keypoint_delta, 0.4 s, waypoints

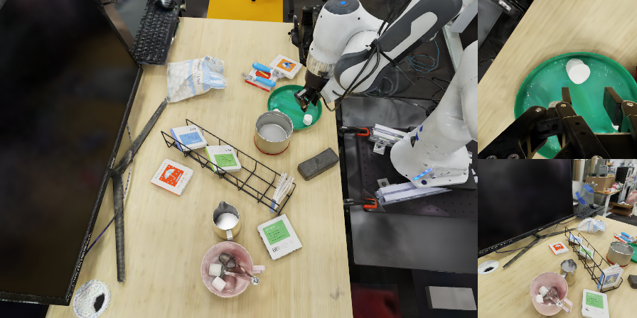R 221 766 589, 0 100 -1, -83 0 -56, 38. Camera 854, 0 89 46, 100 0 0

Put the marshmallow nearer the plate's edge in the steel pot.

R505500492497499500504500506
